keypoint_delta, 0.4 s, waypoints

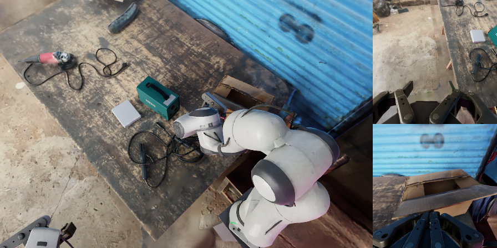R 178 991 589, 61 52 60, 70 1 -72, 1. L -416 821 14, -29 88 38, 80 0 60, 85. Camera 1222, 0 90 44, 100 0 0

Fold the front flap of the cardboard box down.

R559426542436572464446571461 L500500500496500498504500503
